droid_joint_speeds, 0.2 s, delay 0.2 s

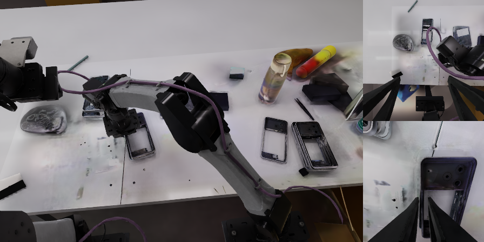R joints 48 140 115 -56 7 35, 349 137 29, 18 3 -98, 23 -97 1, 17. L joints 13 74 91 -80 6 11, 270 273 320, 47 0 -88, 1 -100 0, 90. Camera -120 1 702, 59 -7 -80, -12 -99 0

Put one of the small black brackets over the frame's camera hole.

[0.00, -0.05, 0.14, -0.18, 0.00, -0.01, 0.81, 0.00, 0.00, 0.00, 0.00, 0.00, 0.00, 0.00]
